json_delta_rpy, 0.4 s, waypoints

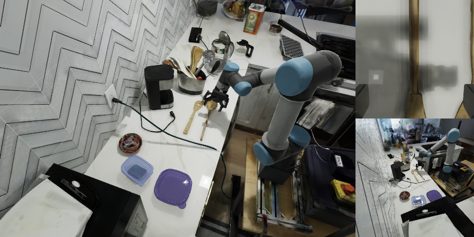R 446 -148 83, 19 23 -96, 98 6 20, 85. Camera 314 770 1093, 23 -59 -78, -93 -37 1

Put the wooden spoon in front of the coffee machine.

{"arm": {"position": {"x": -38.2, "y": 29.2, "z": 113.7}, "rotation": {"roll": 0.1, "pitch": 0.1, "yaw": 0.0}}}
